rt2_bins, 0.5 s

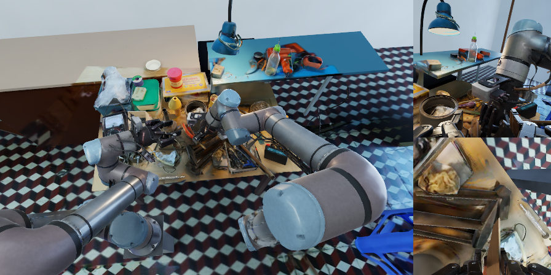R 371 39 148, -1 43 -90, -71 64 31, 26. L 349 122 300, 45 -84 -32, -84 -51 17, 64. Camera -118 30 1006, 50 -3 -86, -8 -100 -1

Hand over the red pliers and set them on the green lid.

0 136 119 142 172 99 177 255 136 114 123 128 128 128 69
